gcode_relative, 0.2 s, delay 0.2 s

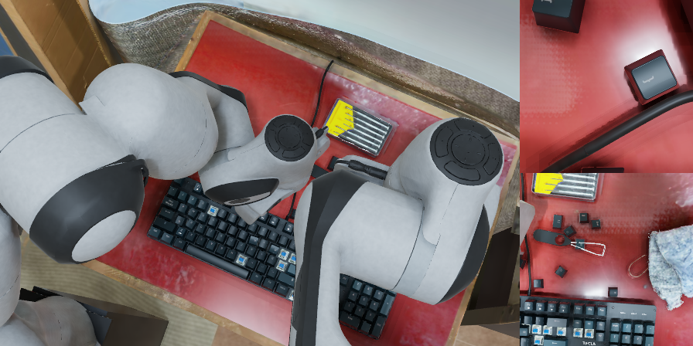R 332 -232 303, -1 2 -100, -3 -100 -2, 78. L 381 -62 16, 0 0 -100, -89 45 0, 14. Camera 117 -108 1166, 23 8 -97, 31 -95 0

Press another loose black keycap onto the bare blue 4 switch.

T2 G91 G1 X-1.3 Y4.3 Z7.7 A0.0 B0.0 C0.0 S11.3
